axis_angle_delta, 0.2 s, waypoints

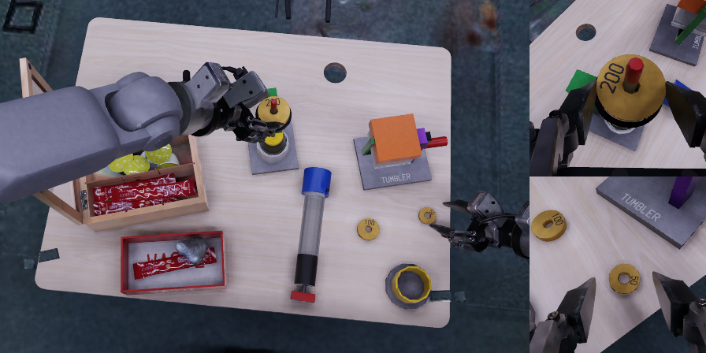R 454 -319 48, 32 57 -76, 87 -49 0, 51. L 571 19 211, 38 -55 -74, -82 -57 0, 56. Camera 169 -5 1165, 29 3 -96, 9 -100 0

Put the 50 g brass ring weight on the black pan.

right position: 0.0 -0.5 -0.2; rotation: -0.12 0.02 0.99 1.0; gripper: 5.0
left position: 0.1 0.0 -0.5; rotation: 0.71 -0.70 -0.11 0.3; gripper: 2.1
